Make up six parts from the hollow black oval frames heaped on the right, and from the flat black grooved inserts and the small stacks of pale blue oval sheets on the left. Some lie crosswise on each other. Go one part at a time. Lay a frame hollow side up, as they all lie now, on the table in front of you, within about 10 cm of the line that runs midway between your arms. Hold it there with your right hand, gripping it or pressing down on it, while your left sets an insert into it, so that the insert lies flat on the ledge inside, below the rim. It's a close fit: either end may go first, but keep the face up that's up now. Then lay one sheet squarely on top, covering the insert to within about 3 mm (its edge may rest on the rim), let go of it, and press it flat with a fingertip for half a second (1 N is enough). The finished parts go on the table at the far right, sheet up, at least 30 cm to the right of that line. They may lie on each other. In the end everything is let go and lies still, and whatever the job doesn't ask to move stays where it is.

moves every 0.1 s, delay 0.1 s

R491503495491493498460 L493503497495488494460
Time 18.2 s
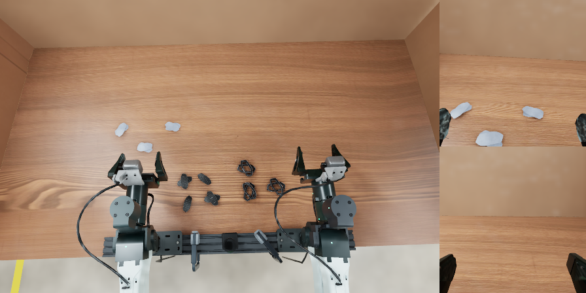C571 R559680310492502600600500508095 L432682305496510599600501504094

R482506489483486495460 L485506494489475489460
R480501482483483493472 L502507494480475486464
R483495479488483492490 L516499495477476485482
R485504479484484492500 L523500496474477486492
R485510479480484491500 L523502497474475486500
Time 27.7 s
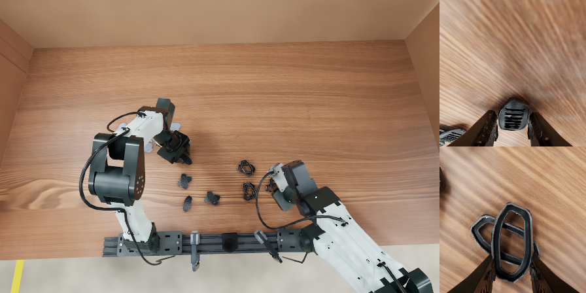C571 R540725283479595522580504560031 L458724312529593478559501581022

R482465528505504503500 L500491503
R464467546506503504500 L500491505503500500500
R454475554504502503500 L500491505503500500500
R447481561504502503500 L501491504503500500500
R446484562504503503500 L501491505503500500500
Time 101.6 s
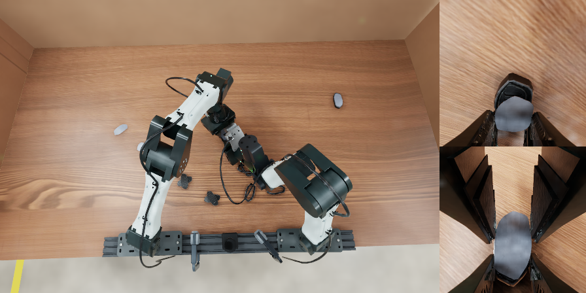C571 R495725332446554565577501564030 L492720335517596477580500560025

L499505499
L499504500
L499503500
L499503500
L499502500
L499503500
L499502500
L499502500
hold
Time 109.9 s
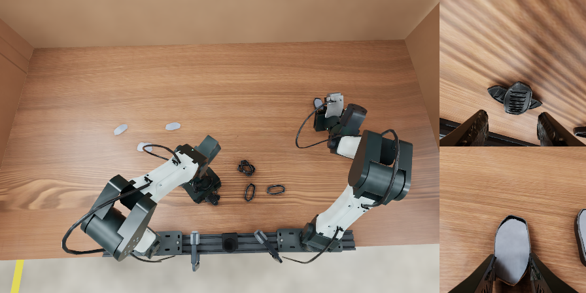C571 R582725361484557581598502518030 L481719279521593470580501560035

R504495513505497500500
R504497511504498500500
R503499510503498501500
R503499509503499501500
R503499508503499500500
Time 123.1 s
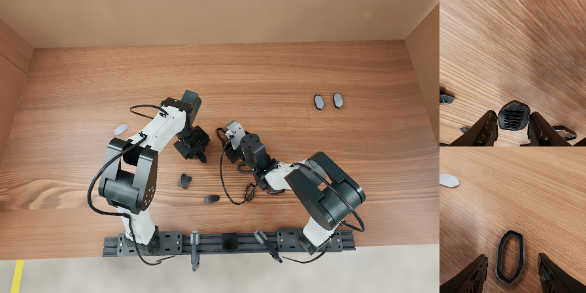C571 R495718332444549567577501564045 L472715316522595479577496563021

R506509491 L505494573509499502500
R506507492 L520494568509500502500
R506507492 L532497549507501501500
R506507492 L539500532505502501500
R504505495 L527499515
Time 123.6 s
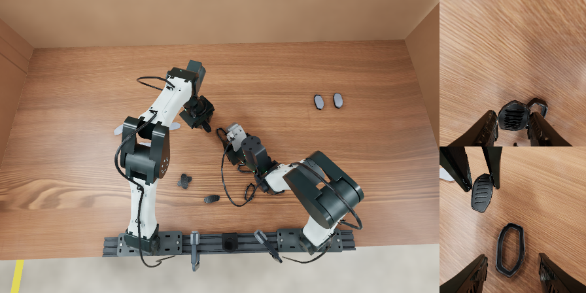C571 R496719331444550566577501564045 L477715342521597488577491563021

R502501497 L512497510
L500494507
L496494509502498501500
R500498500 L496495508
R500498501 L496495508
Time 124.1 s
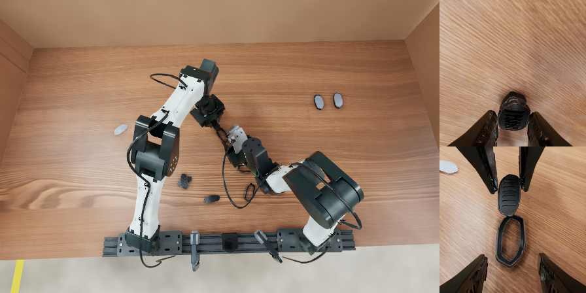C571 R496721329445551566577501564045 L484716343521597487579491561021

R500498501 L495496506
L496498504
R500498501 L497500502
hold
R500498501
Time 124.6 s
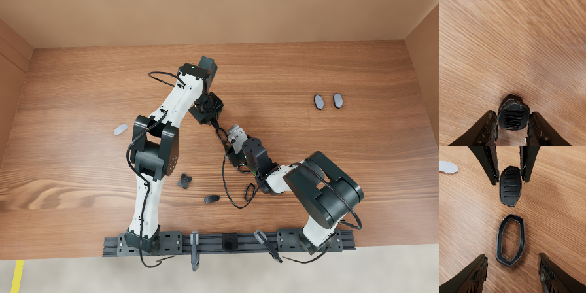C571 R496721329445551566577501564045 L483715345520597489578491562021

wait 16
R495505505
R490509509499501499500
R489514511
R491519510497501498500
R496520505496501497500
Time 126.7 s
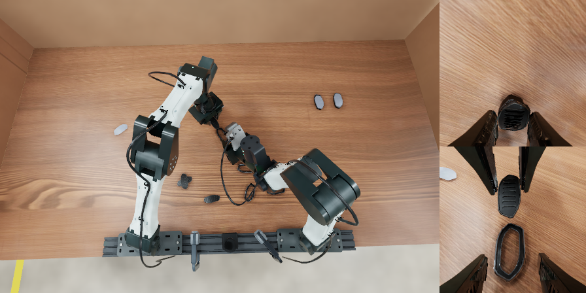C571 R495721332444550566577500564045 L483715345520597489578491562021

R497516503497501497500
R498513502497501498500
R499513502497501498500
R499513501497501498500
R498512501497501498500
R498512501497501498500
R498512501498501498500
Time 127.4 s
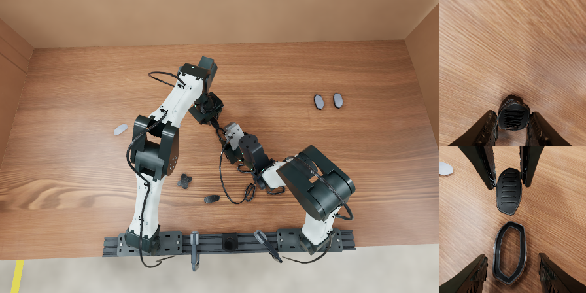C571 R494723333445552565577501564045 L483715345520597489578491562021

R499509501
R500505501
hold
hold
hold
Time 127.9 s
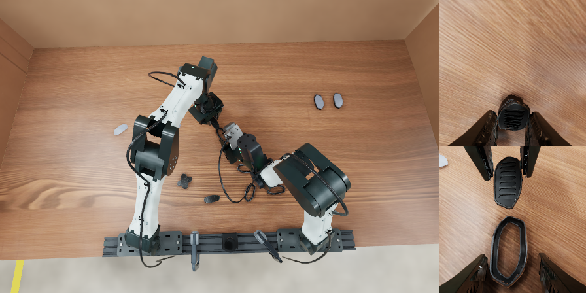C571 R494725333446554565577500564045 L483715345520597489578491562021

hold
hold
hold
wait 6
R500500499500500500480
R500500499500500500480
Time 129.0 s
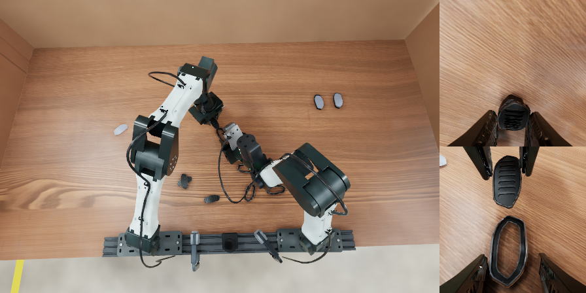C571 R494726333447554565578501563040 L483715345520597489578491562021

R500500500500500500491
hold
hold
hold
R500500500500500500506
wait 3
R500502500 L502501496500499500500
R501504500499500500500 L503503492500498500500
R501504499 L510508485497500501500
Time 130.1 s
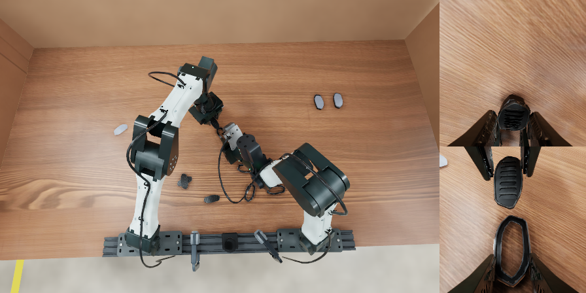C571 R494726333446554565577501563030 L483715345520597489578491562021

R501503499 L517511479495503502500
R501503499 L519509481495504502500
R501503499 L518511481494504502500
R501503499 L510509487495502502500
R501503499 L506505493497500501500
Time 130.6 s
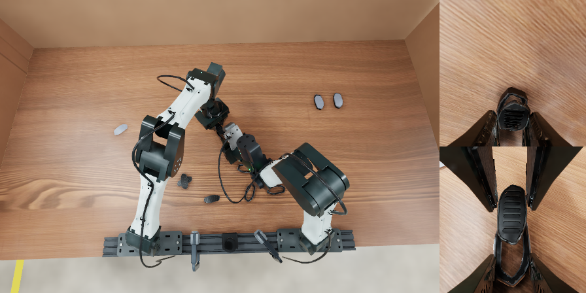C571 R494726333446553565578501563030 L487719340518597484580495559021

R501503499 L505500497
R501503500 L504498498
R501503500 L504499498
R501503500 L504499498
R501503499 L503499498
R502503499 L502500498
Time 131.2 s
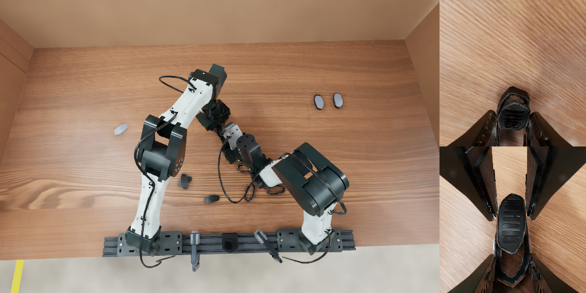C571 R494726333446553565578501563030 L488719340517597483580496560021

R502503499 L502500498
R501503499
R501502499
R501502499
R501502499
R501502499
R501502499
R500502499
R500502498
R500502499
R501502499
R501502499
R501502499 L502503497498500501500
R500502499 L505505494496500502500
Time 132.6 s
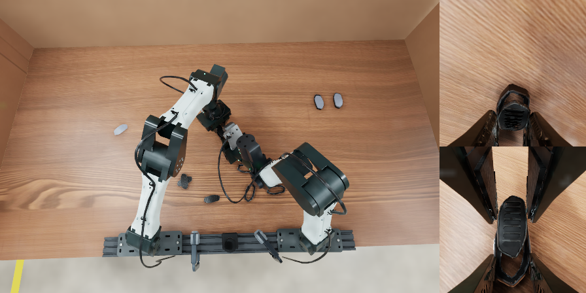C571 R494726333446553565578501563030 L488719339517597483580497560021

R500502499 L506507493497500502500
R500502499 L507508495498501501500
R501502499 L504507498
R500502499 L501507499
R500502499 L500506500
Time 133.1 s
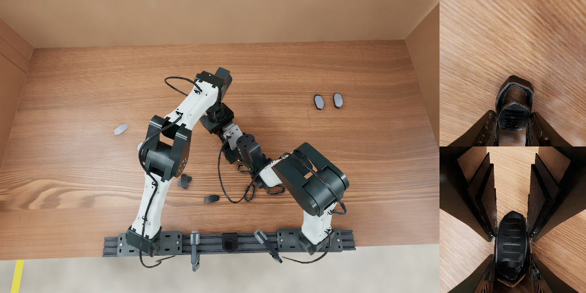C571 R494726333446553565578501563030 L490721337515597479581500559021

R500502499 L500505501
R501502499 L500505500
R501502499 L500505500
R501502499 L500504500
R500502499 L499503500
R500502499 L500503500
R501502499 L500503500
L500503500
R501502499 L500502500
R500502499 L500502500
R500502499 L500502500
R500502499 L500502500
R500502499 L499502500
R501502499 L499502500499500501514
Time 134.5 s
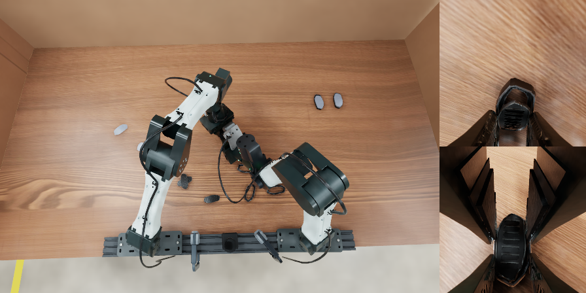C571 R494726333446553565578501563030 L490721337515597478581501559021

R501502499 L500502500499500501509
R501502499
R501502499 L501499502
R500502499 L501499502
R500502499 L501499501
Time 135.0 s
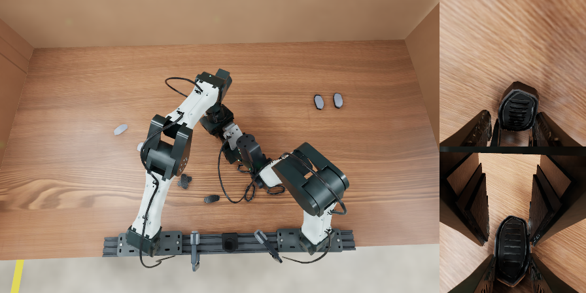C571 R494726333446553565578501563030 L490722336514596477580502559031

R500502499 L501498501
R501502499 L501498501
R501502499 L501499501
R500502499
R500502499
R501502499
R501502499
R500502499
R500502499
R501502499 L500487502503500498500
R501502499 L499476504505499497500
R500502499 L489467508505493497500
R500502499 L480458511506486496500
R500502499 L460459514505471496509
R501502499 L442465515503458496509
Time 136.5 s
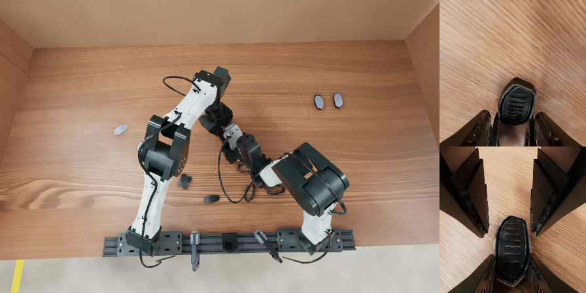C571 R494726333446553565578501563030 L488719338516597480576500565033

R501502499 L432476513501449496500
R501502499 L431484509499446496500
R500502499 L434488504498447496500
R500502499 L435491503499448495500
R501502499 L444494503500455496500
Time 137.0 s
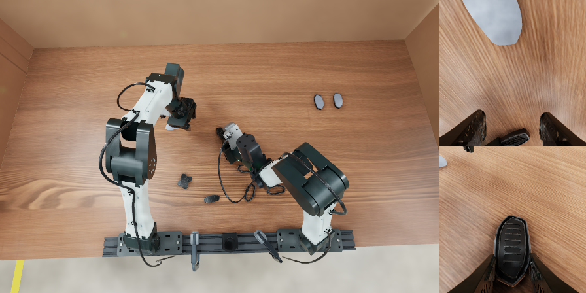C571 R494726333446553565578501563030 L462717343525597496523498597039

R501502499 L453497501501461496500
R501502499 L470500499501472496500
R500502499 L480501497500480497500
R500502499 L490495498501488497500
R500502499 L494491498502493497500
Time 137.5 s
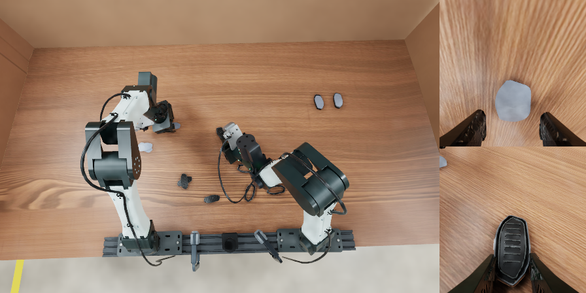C571 R494726333446553565578501563030 L448723344526596506482499598039

R501502499 L496490497502496498500
L496489497502497498500
R501502499 L496488498502498498500
R501502499 L496488498502498498500
R500502499 L496488499503498498500
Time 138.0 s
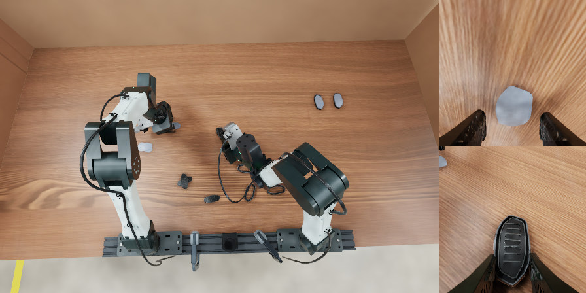C571 R494726333446553565578501563030 L447723343527596506478500598039

R500502499 L498489500
R500502499 L500494501
R501502499
R501502499
R501502499
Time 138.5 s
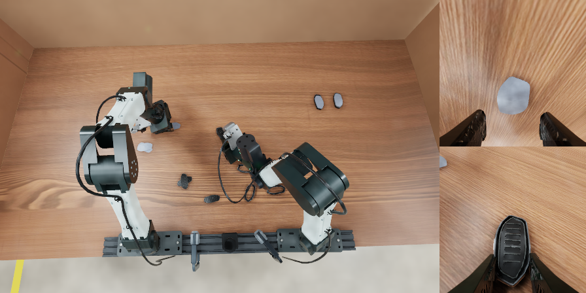C571 R494726333446553565578501563030 L446720343528595509477498597039

R500502499
R500502499 L499505499499498500510
R501502499 L499509499498496500510
R501502499 L499511499497496500505
R501502499 L499513499496497500500
R500502499 L499514498496499501500
R500502499 L499515498496499501500
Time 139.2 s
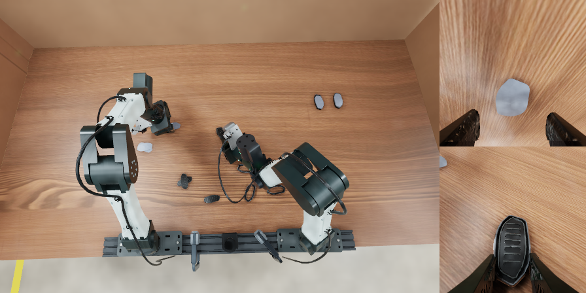C571 R494726333446553565578501563030 L447721343528595510474498596048

R500502499 L499515498496500501500
R501502499 L499514498496500501500
R501502499 L499514499496500501500
R500502499 L499513499497500501500
R500502499 L499512499497500501500
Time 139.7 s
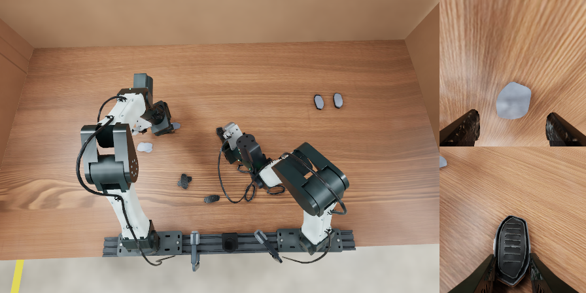C571 R494726333446553565578501563030 L446722343528595509473499596048

R501502499 L499508500
R501502499 L499504502
R500502499 L499500503
R500502499 L499500503
R501502499
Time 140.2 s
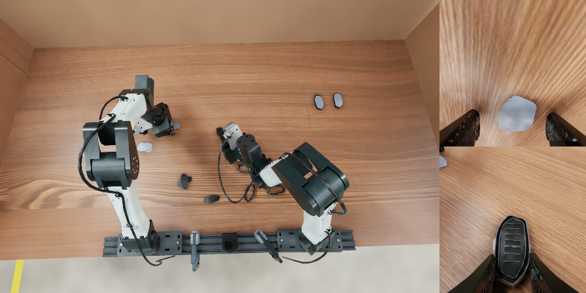C571 R494726333446553565578501563030 L446724343528596507473501596048

R501502499
R501502499
R501502499 L500500500500500500472
R500502499 L500500500500500500472
R500502498 L500500500500500500487
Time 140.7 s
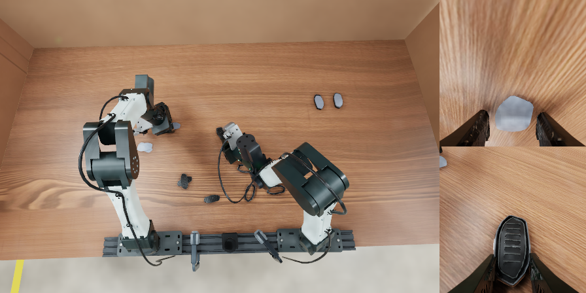C571 R494726333446553565578501563030 L446724343528596507473501596029

R500502499
R501502499
R501502499
R501502499 L501500500500500500506
R501502499
R501502499
R501502499
R501502499
R500502499
R500502499
R500502499
R501502499 L499492500502503500500
R501502499 L500485500505505500500
R500502499 L508479499506515501500
R500502499 L515472498506524502500
R501502499 L531469499507538502500
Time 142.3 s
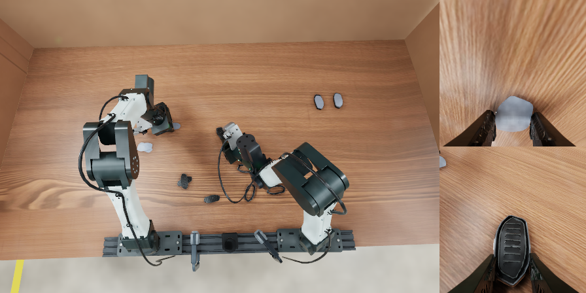C571 R494726333446553565578501563030 L447724342528596505478501598024

R501502499 L547468502510550502500
R501502499 L557475501511557501500
R500502499 L558486497509559501500
R500502499 L556496495506556500500
R501502499 L555502494504553500500
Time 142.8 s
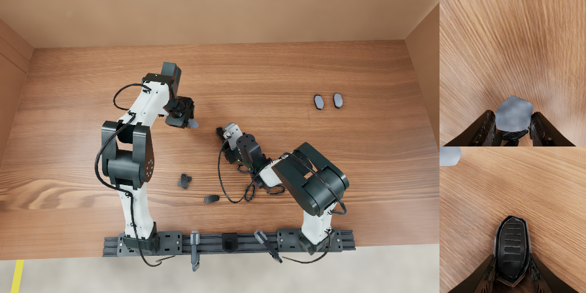C571 R494726333446553565578501563030 L466715342526596495538494592024

R501502499 L550503498503542500500
R500502499 L545503502504533499500
R500502498 L534508497501522500500
R500502499 L525512489497516501500
R501502499 L516512487495511502500
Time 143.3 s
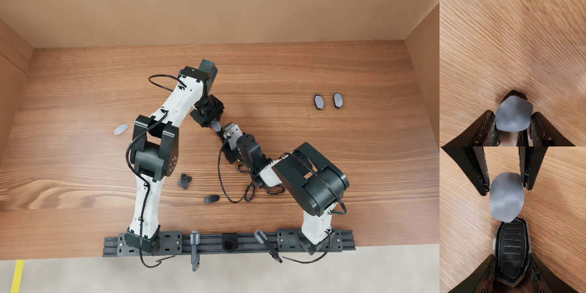C571 R494726333446553565578501563030 L485717342522597486575492565024

R501502499 L512510489496508502500
R501502499 L507504494498505501500
R501502499 L503500497499504500500
R501502499 L501499498499503500500
R500502499 L500500498499503500500
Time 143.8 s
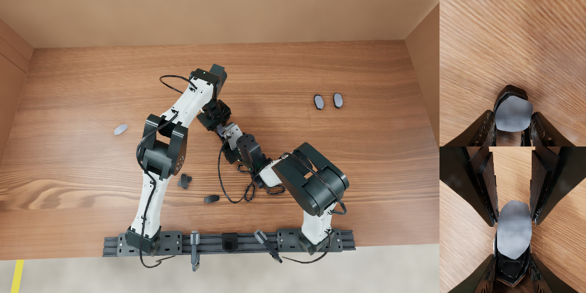C571 R494726333446553565578501563030 L489720340519596480579497561024

R500502498 L500500497
R500502499 L500500497
R501502499
R501502499
R501502499
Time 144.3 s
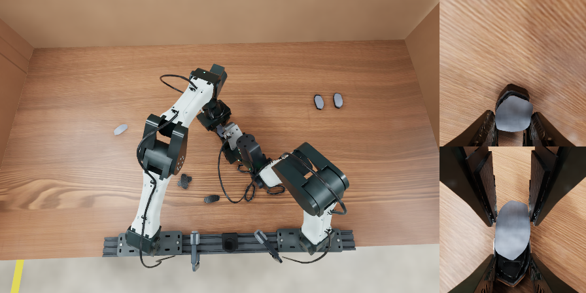C571 R494726333446553565578501563030 L489720339519596479580497559024

R501502499 L502503497499499501500
R500502499 L504505495497498502500
R500502499 L505506493496498502500
R501502499 L504505494497498502500
R501502499 L502504497498498501500
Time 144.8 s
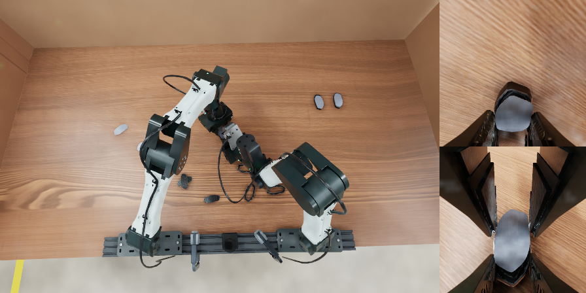C571 R494726333446553565578501563030 L490721338517596477581500558024

R500502499 L501502499499497501500
R500502499 L500502500499497501500
R501502499 L500501500499497501500
R501502499
R501502499
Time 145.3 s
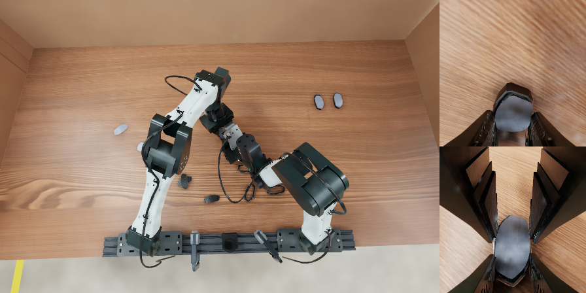C571 R494726333446553565578501563030 L490722337517596476582501558024

R500502499
R500502499
R500502499
R501502499
R501502499 L500500500500500500514
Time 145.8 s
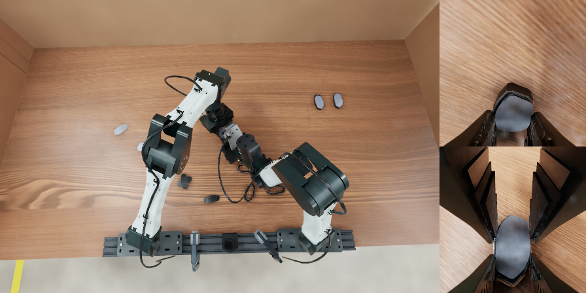C571 R494726333446553565578501563030 L490722337517596475580501560024

R501502499 L500500500500500500505
R500502499
R500502499
R501502499
R501502499
